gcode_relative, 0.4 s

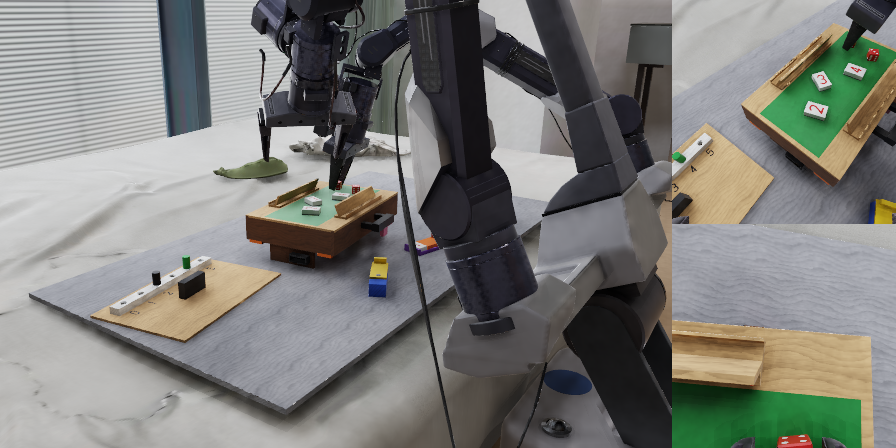R 428 -61 112, 26 5 -97, 19 -98 0, 32. L 294 219 240, 40 -37 -84, -68 -73 0, 95. Camera -256 941 436, 54 -78 -32, -82 -57 0

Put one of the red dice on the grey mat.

T1 G91 G1 X1.0 Y-0.3 Z0.6 A-0.1 B0.2 C0.0 S0.0
